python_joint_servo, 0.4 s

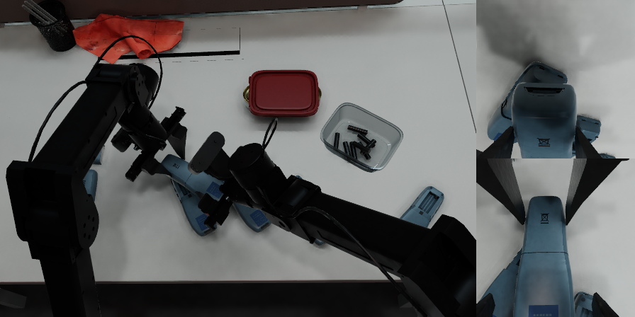R joints 47 119 79 2 -7 -7, 348 135 91, 40 69 -61, 86 -51 0, 66. L joints -5 123 105 -76 17 -65, 392 214 67, -16 -29 -94, 87 -50 0, 41. Camera 13 8 882, 43 9 -90, 5 -100 -8
right.servo_j([0.826, 2.068, 1.377, 0.036, -0.128, -0.123])
right.gripper.move(0.066)
left.servo_j([-0.081, 2.144, 1.838, -1.330, 0.295, -1.128])
left.gripper.move(0.041)

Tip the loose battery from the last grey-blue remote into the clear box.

right.servo_j([0.826, 2.102, 1.371, 0.080, -0.136, -0.130])
left.servo_j([-0.081, 2.144, 1.839, -1.332, 0.298, -1.129])
left.gripper.move(0.000)
